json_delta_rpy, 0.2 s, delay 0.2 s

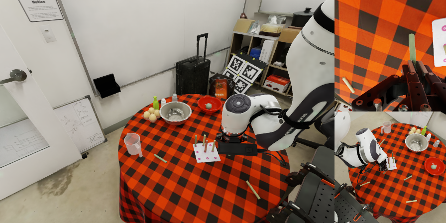R 482 -31 101, 9 -34 -94, 83 55 -12, 8. Camera 304 512 709, 59 -52 -62, -69 -73 -4

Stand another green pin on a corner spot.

{"arm": {"position": {"x": 6.4, "y": 13.6, "z": 1.9}, "rotation": {"roll": -5.6, "pitch": -5.2, "yaw": -2.0}, "grip": 0.00}}
